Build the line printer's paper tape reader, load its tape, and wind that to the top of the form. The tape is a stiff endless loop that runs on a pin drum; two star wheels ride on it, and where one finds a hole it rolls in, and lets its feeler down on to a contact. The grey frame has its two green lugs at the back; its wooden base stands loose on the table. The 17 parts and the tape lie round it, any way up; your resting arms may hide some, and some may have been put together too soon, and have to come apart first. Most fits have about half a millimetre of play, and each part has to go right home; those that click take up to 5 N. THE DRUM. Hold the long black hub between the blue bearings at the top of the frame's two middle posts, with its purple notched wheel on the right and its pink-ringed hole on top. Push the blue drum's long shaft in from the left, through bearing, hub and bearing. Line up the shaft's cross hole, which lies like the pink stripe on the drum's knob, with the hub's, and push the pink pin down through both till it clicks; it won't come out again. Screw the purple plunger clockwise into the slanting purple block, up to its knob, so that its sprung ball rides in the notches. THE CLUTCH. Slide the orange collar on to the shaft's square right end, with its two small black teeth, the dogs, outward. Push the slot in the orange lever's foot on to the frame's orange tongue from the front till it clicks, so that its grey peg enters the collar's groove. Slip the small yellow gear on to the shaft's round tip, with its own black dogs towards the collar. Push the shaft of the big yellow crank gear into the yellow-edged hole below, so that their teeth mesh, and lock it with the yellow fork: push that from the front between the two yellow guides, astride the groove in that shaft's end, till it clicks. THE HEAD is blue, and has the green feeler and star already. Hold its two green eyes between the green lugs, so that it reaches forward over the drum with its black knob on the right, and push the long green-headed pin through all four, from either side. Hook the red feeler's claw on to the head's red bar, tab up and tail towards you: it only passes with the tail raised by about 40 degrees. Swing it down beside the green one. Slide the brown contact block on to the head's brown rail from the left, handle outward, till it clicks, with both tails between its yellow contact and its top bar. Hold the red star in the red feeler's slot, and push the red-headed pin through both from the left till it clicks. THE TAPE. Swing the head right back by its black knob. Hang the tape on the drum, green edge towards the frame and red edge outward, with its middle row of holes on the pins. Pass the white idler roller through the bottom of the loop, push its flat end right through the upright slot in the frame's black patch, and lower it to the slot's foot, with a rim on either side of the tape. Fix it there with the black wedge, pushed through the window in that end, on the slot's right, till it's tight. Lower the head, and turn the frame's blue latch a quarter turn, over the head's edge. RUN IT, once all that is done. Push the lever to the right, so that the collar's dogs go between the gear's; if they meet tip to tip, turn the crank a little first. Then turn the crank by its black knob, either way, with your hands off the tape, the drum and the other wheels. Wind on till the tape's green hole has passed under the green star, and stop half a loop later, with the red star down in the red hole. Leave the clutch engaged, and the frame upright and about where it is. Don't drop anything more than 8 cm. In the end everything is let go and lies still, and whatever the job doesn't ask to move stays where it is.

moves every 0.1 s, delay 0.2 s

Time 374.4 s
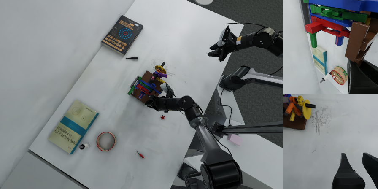C575 R590672352448582523542501591033 L507687285429568518560571464013

L499503497501498498490
L499503497
L499502497
L500500500500500500490
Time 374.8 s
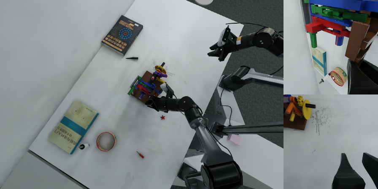C575 R590672352448582523542501591033 L507688285430569519561571465013

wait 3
L501499500498500502490
L501498500496501504490
L501498500496501504490
L500498501497501503490
L500498501497501503490
L500498501497502503490
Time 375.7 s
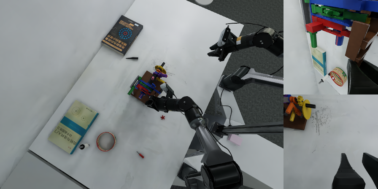C575 R590672352448582523542501591033 L507687285430569518561571465013

L500498501497502503490
L500499501497502502490
L500499501497502502490
L500499501497502502490
